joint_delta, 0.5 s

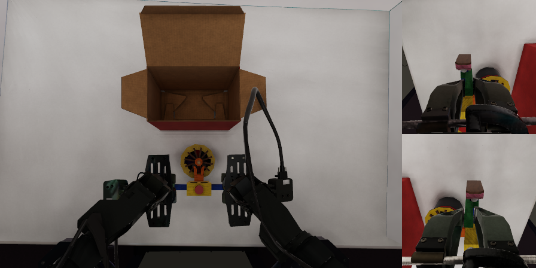R joints 39 -2 40 6 46 126, 221 -80 129, 1 13 -99, -100 1 -1, 12. L joints -41 1 37 -8 47 -129, 222 62 126, -1 -14 -99, 100 -1 -1, 12. Camera 298 -4 854, 7 -1 -100, -1 -100 1

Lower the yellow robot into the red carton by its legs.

R466541474497512477488 L525525465498508520488
